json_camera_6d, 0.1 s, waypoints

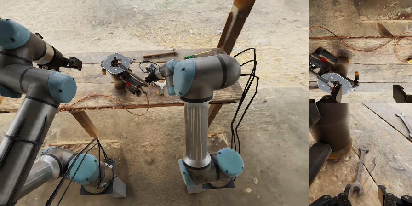R -68 -149 1184, -58 19 80, 43 -76 49, 52. L -366 -148 734, 0 8 100, -100 4 0, 88. Camera 947, 0 -54 -84
{"right": {"position": [-0.068, -0.149, 1.184], "rotation": [-0.695, -0.624, -0.357, 0.431, -0.759, 0.488], "gripper": 0.052}, "left": {"position": [-0.366, -0.148, 0.734], "rotation": [0.035, 0.996, -0.083, -0.999, 0.035, -0.001], "gripper": 0.088}}

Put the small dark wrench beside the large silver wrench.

{"right": {"position": [-0.071, -0.147, 1.186], "rotation": [-0.697, -0.624, -0.355, 0.430, -0.759, 0.489], "gripper": 0.047}, "left": {"position": [-0.366, -0.148, 0.734], "rotation": [0.035, 0.996, -0.083, -0.999, 0.035, -0.001], "gripper": 0.088}}
